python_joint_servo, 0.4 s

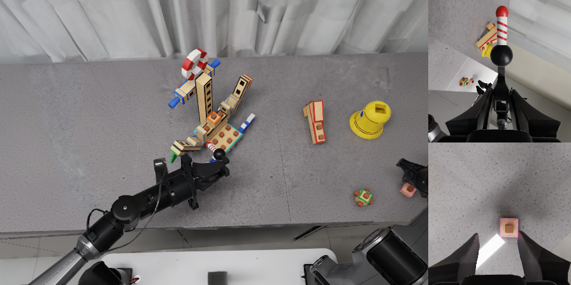R joints -51 89 -72 8 60 -11, 236 -557 69, 24 -20 -95, -69 -72 -3, 49. L joints -40 64 -48 -86 18 -26, 238 -12 211, 49 -84 -22, 47 4 88, 20. Camera -6 -8 888, 42 1 -91, -2 -100 -2
right.servo_j([-0.897, 1.558, -1.261, 0.141, 1.056, -0.187])
right.gripper.move(0.049)
left.servo_j([-0.702, 1.125, -0.838, -1.500, 0.315, -0.453])
left.gripper.move(0.020)

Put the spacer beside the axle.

right.servo_j([-0.922, 1.609, -1.268, 0.106, 1.062, -0.170])
right.gripper.move(0.050)
left.gripper.move(0.000)
